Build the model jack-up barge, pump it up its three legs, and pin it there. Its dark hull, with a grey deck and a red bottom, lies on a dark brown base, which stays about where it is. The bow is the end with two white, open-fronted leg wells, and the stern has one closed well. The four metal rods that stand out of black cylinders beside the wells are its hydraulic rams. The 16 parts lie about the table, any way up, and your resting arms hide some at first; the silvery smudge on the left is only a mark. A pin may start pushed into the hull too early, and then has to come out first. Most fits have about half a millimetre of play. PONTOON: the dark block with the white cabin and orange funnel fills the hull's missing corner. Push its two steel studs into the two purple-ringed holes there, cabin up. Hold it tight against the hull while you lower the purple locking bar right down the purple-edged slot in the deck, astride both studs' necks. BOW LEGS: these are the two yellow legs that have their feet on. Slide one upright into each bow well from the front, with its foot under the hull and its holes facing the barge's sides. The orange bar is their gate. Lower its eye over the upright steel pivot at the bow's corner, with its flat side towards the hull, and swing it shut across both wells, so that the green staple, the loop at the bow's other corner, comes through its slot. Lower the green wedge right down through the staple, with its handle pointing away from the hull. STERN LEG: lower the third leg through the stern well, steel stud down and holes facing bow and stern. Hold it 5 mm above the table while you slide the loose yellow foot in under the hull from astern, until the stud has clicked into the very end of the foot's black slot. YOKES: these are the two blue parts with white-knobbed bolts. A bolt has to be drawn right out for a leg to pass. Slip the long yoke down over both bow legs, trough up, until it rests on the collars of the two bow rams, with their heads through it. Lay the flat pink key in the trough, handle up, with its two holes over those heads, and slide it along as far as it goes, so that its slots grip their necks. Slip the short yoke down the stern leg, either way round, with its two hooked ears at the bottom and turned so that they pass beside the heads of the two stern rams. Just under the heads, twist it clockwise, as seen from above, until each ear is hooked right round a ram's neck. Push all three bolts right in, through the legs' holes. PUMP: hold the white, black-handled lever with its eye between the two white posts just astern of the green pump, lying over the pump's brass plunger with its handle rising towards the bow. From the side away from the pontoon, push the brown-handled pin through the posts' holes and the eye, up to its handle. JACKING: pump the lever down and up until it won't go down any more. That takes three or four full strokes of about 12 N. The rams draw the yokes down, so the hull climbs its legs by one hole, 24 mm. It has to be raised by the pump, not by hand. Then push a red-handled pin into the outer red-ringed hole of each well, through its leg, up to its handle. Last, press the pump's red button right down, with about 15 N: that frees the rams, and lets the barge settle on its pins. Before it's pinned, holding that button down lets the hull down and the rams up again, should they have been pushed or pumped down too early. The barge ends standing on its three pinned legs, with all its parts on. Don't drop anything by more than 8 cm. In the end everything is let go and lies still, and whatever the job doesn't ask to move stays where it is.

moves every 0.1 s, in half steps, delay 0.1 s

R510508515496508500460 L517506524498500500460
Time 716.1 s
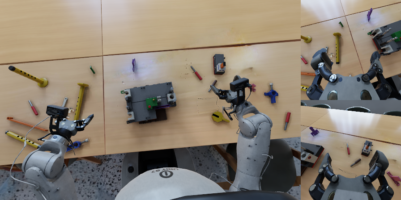C578 R585679315466529590593498536121e593671181 L420675276515557581598498482120e436662156

R521514530492514499460 L535514546496498502460
R522516539490516499460 L548514560496500502460
R513508528494510499460 L534506540498502500460
R513508528494510499462 L534506540496500498462
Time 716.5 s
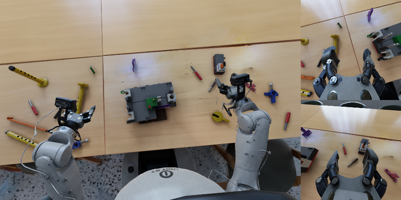C578 R589682320474533591596499528071e592672186 L426677284514559579599499483071e436665163

R522516535490516499477 L537514548494498499476
R522516539490516501491 L550514560496500500491
R511508527494510501500 L534508540
R513510528494510499500 L534508540498502500500
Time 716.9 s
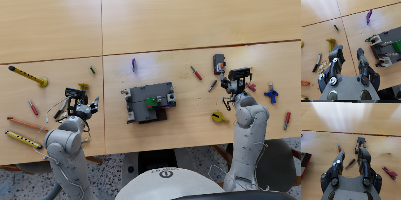C578 R594685326483539590598500518041e590673192 L433680292513562577599498484040e436668172

R521514532490514499500 L537514550494500501500
R522516539490516499500 L548514560
R513506528494510499500 L534506540498500500500
R511510527494510499500 L534508540496500500500
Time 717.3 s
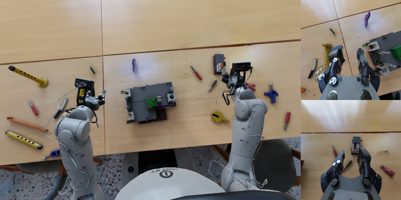C578 R598688332492545589600500509040e589674199 L440683301513565575599499484040e438669182

R520514534490516499500 L539514551494498499500
R520516540490518501500 L548514560
R511506527494510501500 L532508538498500500500
R501502512 L532508538496500500500e501496542
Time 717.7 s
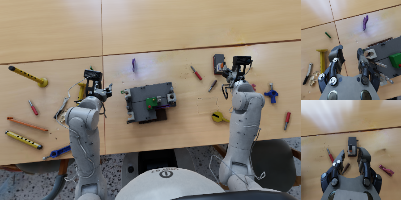C578 R602690338502550587600500498040e588674206 L447685310512567573599498485040e441670191

L539512551494498501500e506494555
L546514559494500501500
L534508540
L532508540498500500500
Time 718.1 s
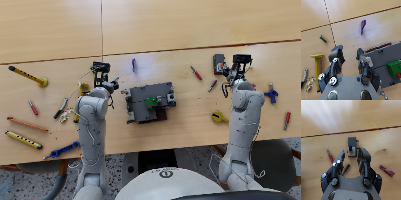C578 R602690339502551586600500498040e588673208 L454688319511570571599498486040e442669201

L537512550496498502500
L548512560494500501500
L534506540
L532506540498500500500
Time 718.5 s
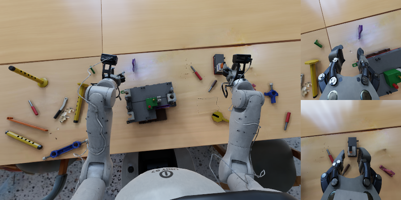C578 R602690339502551586600500498040e588673208 L460691328510572569599499487040e446666211

L537514550496498500500
L546512555496500502500
L532506538
L527504531498500500500
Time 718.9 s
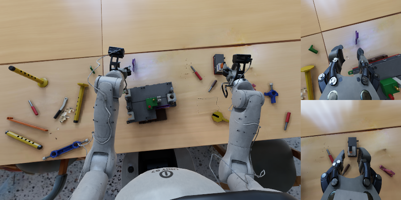C578 R602690339502551586600500498040e588673208 L467693337509574567599499487040e450663219

L523508531496498500500
L525504531
L519502526
L516502520498500500500
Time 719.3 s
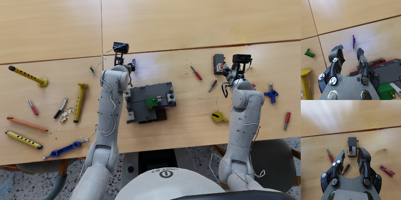C578 R602690339502551586600500498040e588673208 L471695343509575565599498488040e453659225

L512504515
L511500513
L509500511
L509500511500500502500
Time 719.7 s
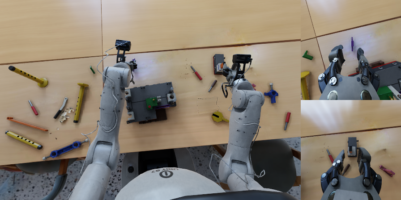C578 R602690339502551586600500498040e588673208 L473695346509576564599498488040e454657228

L509502511
L511500511
L507500507
L504498502
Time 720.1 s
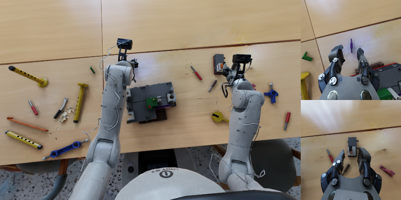C578 R602690339502551586600500498040e588673208 L475696347508576564599499488040e455656230

hold
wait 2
R499522508 L505522509
R496538514 L506540515500498498500
R495538511 L505542511
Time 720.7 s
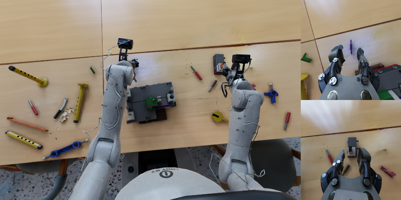C578 R602693340502551586600500498040e588673208 L475698349508576565599499488040e455655231

R495528511500498502500 L503532508
R497522512 L503528508
R497520510 L503524508
R497516508 L503518506
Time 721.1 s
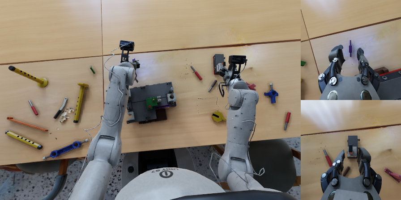C578 R602699342501551586600500498040e587673210 L476705351508576565599499489040e456654232

R497512506 L501514506
R497510506 L502514504
R497508506 L502512504
R497510506 L502510504e491492509
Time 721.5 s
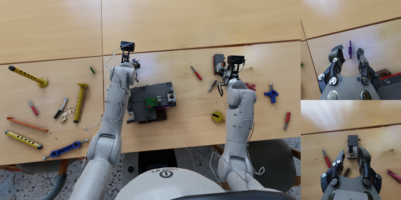C578 R602701343501551586600500498040e587673211 L476708351508576564599499489040e457653234

R497510506 L502510504e491492509
R498508504 L493510505
R498504502500500502460 L496506502498500500461
R498500502500500502460 L498502502500500500461
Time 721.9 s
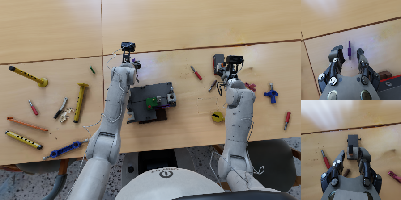C578 R602703344501551586600500498034e587673211 L477710352509576564599498489033e456652235

R498500500500500500473 L498500502500500500474
R498500500500500500488 L498500500500500500491
R498500500500500500488 L498500500500500500491
R500500500500500500488 L498500500500500500491
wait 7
R498458496 L500454498
R499414492 L500408496
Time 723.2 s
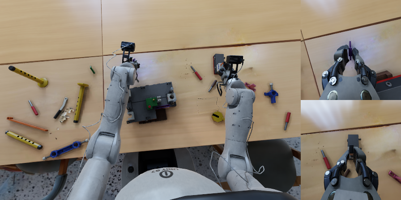C578 R601703344501552585600500498013e587673211 L477709352509577564599498489010e455652235

R500424480504490500490 L509398495504508500491
R504462468504480500490 L514418483502518500491
R509494457500476500490 L517432476500522500491
R507496473500486500490 L510454487502512500491
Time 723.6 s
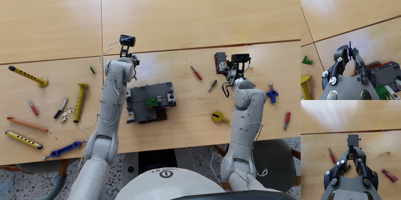C578 R600692339492551586600501509013e590673209 L479692349514577562598498480010e453653233

R508498469500486498490 L512456485502514500491
R499498458502476500490 L517450472500520500491
R508500449500474498490 L519434470502522500491
R504500448500474498490 L524442462502524500491
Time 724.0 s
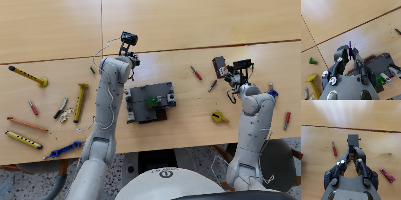C578 R600691332479551584597501524013e596672203 L482682344522577560595498468010e451654232

R498500447500472498490 L529450455502526500491
R497502453500476500490 L527464459502522500491
R488500448500478500490 L529476453502522500491
R474498441500474500490 L534486443500526500491e470512483
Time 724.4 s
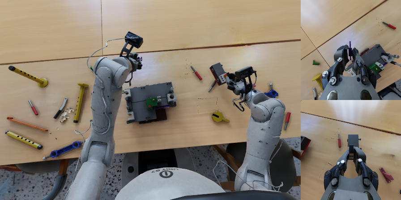C578 R598691322464551578591501542013e602670196 L487673335532576556588498452010e449655231

R472500443500474498490 L534490443500524500491e464508484
R472500447500476498490 L530496445502524502491
R462498445500476500490e547470457 L537500440500526500491
R458498443502474500490e555462458 L539502436500526500491
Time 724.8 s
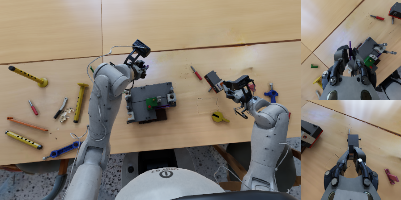C578 R592691311450551571582500557013e606667190 L494671323542576549577498437010e444657227

R474506463500482498490 L522500462500514500491e458496495
R472506463498484500490 L524500462500514500491e448490498
R461498453500478500490e539466476 L526500451502522502491
R454498445500472500490e549456473 L541498438502528500491
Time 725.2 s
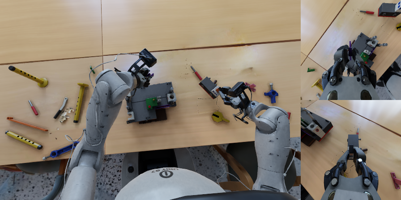C578 R586691302441550563573500568013e613662184 L500671313549576543568498427010e437658225

R455504439498472500490 L539506436500526502491e465494492
R453504438500472500490 L539508436500526500491e456488497
R454500443500474500490e538460486 L533506441502526502491
R454498445500474500490e547450491 L532512449502526502491
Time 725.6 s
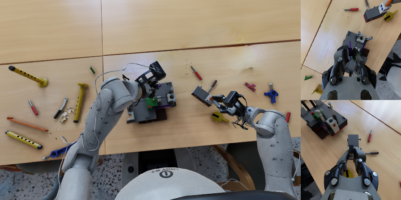C578 R576691291430550551559500581013e620656180 L508672300556576533553498415010e431657223

R453504436498470498490 L529522455500528500491e468486502
R454504441498472500490 L522526462498526500491e459478507
R452500446500472500490e528468505 L516530468500524502491
R445500448500470500490e535462512 L522532464502526500491
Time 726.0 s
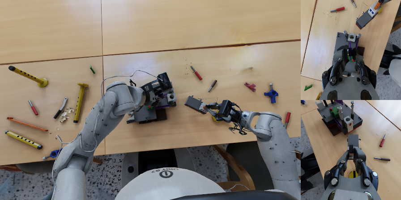C578 R568691280422551536542499591013e626649179 L513676291561576521535498406010e426655223

R451502448500472500490 L520532466500524500491e479484508
R452502460500472500490 L513550477498518502491e479486504
R449502468500470500490e535464550 L505566489500512502491
R454500477500474500490e532466554 L505564489500508500491
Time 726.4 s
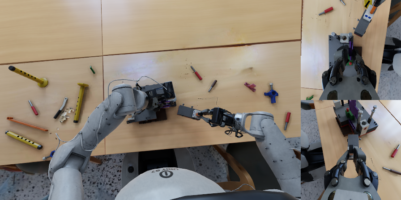C578 R558692271416551520523499597013e631644183 L517684285564576512521499402010e424653224

R450504480500470500490 L503536490
R438504481500462500490 L500510498
R431500486502460500490e514470610
R440500493502464498490
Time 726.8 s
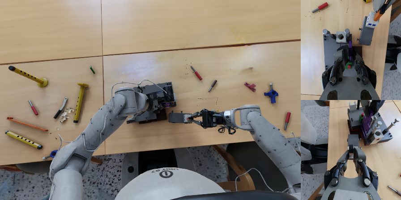C578 R546693266414550500499499600013e636639198 L517690284564576510518498402010e424655222

R460500498502476498490
R470502513502488500490
R474508519
R474508517 Le493492507
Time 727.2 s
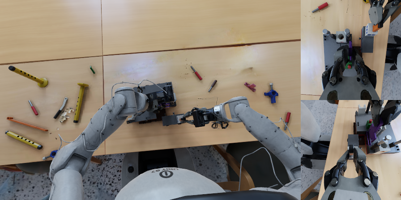C578 R538694266415551488485499599013e635637212 L517691284564576510518498402010e424655222

R478506514500498500490 Le493492507
R483504510e495494530
R487502509500498502490e497490528
R491502507
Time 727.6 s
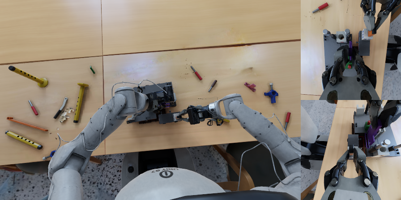C578 R534696268415551487484499599013e633639216 L517690284564576511518499402010e423654222

R491504509
R489502507
R489502505500498500490e498490522
R492502503e499484524
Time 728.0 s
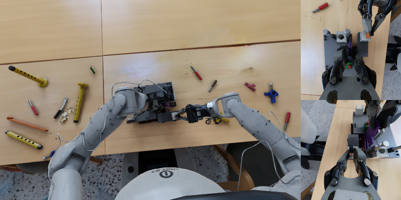C578 R532697270415551486483499599013e632639219 L517690284564576511518499402010e423654223

R498498504
R500498504
hold
hold
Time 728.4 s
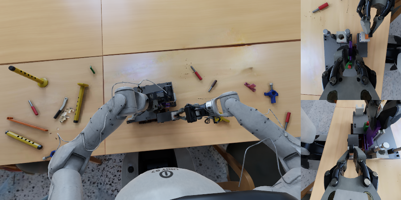C578 R532697270416552486482498598013e632637221 L517690284564576511518499402010e423654223

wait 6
R498500504
R495502506502498502490
R495502508
R499504510e498488518
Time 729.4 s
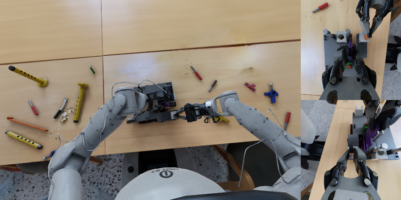C578 R531697271415550485482498598013e631637222 L517690284564576511518499402010e423654223

R499500508e500486516
hold
hold
hold
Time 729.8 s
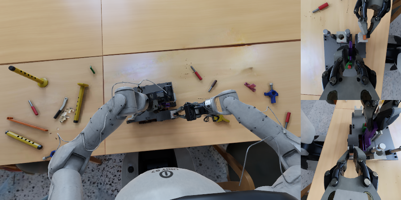C578 R531697272415550485482498598013e631636224 L517690284564576511518499402010e423654223

R502502502
R501504506500500496490
R501504506
R497500506
R497500508e500484518
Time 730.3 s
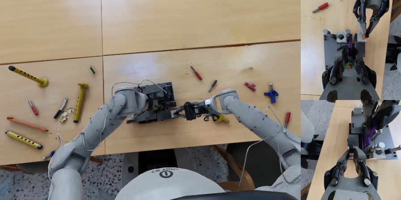C578 R531698273416552485482498598013e631636225 L517690284564576511518499402010e423654223

R496500514e500482522
R500498518
R500500522
R500500522
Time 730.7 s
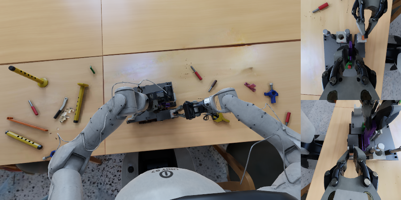C578 R530698274416551484480499598013e630634227 L517690284564576511518499402010e423654223

R500500500500500500490
R500500500
hold
hold
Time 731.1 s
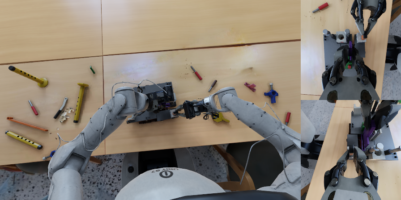C578 R530698274416551483480499598013e630634228 L517690284564576511518499402010e423654223

hold
R500500498502502500490
R500500496504504502490
R501498494506504503490
R501496492506504503490
R501496494e510480499
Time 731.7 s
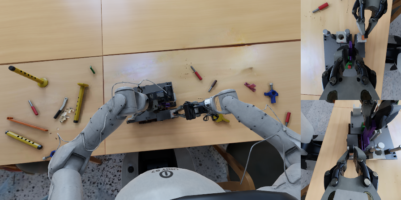C578 R530698273415551487483496598013e631634226 L517690284564576511518499402010e423654223

R500498496504502500490e508480505
hold
hold
hold
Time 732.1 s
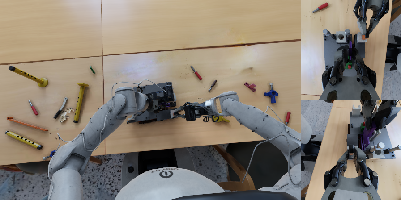C578 R531698273414551489484494599013e632631226 L517690284564576511518499402010e423654223

hold
R500498500
R500498500498500502490
R500498502
R500500504
R497500510
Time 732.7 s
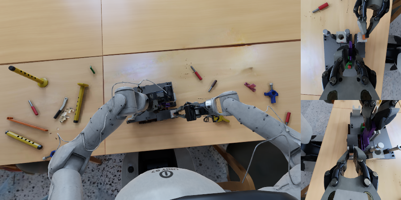C578 R531697273414550489484495599013e632631227 L517690284564576511518499402010e423654223

R496500514e494492519
R497500510e496488518
R498500514
R500500500500500500490
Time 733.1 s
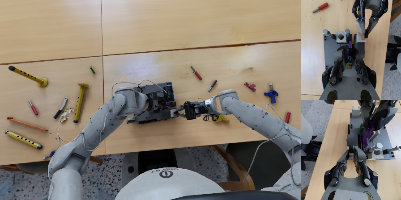C578 R530697274414550487483496598013e632630229 L517690284564576511518499402010e423654223

hold
hold
hold
hold
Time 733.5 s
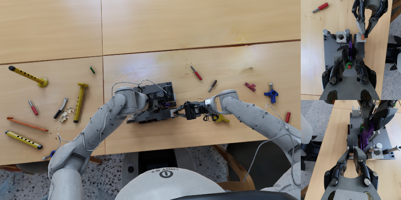C578 R530697274414550488483495598013e632630229 L517690284564576511518499402010e423654223

hold
R500502498
hold
R500502498502500500490
R500502504
R499502510
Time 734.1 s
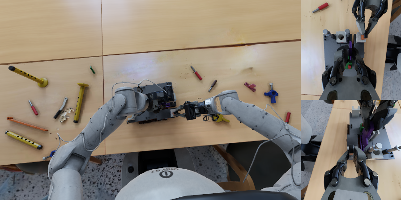C578 R530697274414550488484495598013e632629229 L517690284564576511518499402010e423654223

R499500510e496490514
R499502512e496488516
R499500510
R499500512
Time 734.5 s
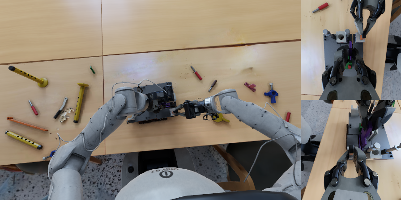C578 R530698276414550488483494598013e631628231 L517690284564576511518499402010e423654223

R499500510
R499500510
R499500510
R500500500500500500490
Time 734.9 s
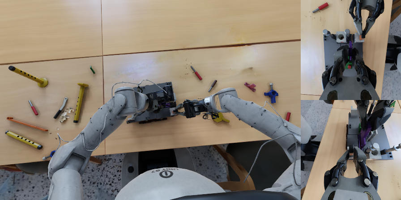C578 R530697276414550487483495598013e631628231 L517690284564576511518499402010e423654223

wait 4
R500500498500502502490
R500500502
R500500504
R499500508
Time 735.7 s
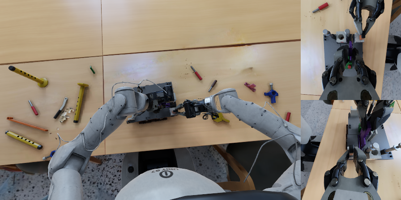C578 R530697276414549488484495599013e631628231 L517690284564576511518499402010e423654223

R499500510
R499500510e497490512
R499500508e497490512
R499500508
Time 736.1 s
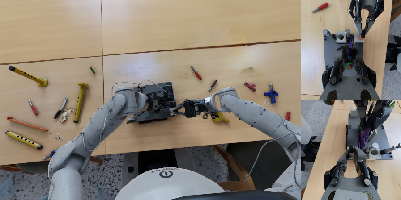C578 R530697276413548487483496598013e631628232 L517690284564576511518499402010e423654223

R499500508
R499500508
R499500508
R499500508
R499500508
R499500508
R499500508
R499500506
R500502504
R499502506504502500490
R499502510
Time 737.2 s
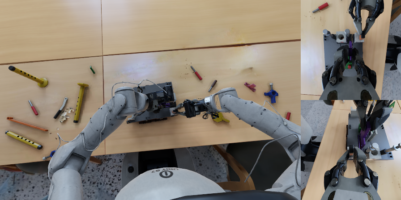C578 R530697276414549487483496598013e631627233 L517690284564576511518499402010e423654223

R498500514
R498500516
R498502516
R500502514e497492512
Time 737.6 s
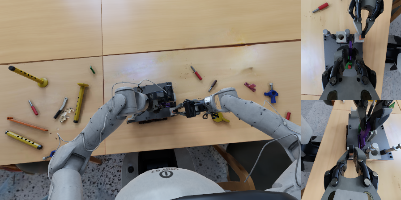C578 R530697276413548487483496598013e630627233 L517690284564576511518499402010e423654223

R500502514e497492510
R500502514
R500502514
R500502514
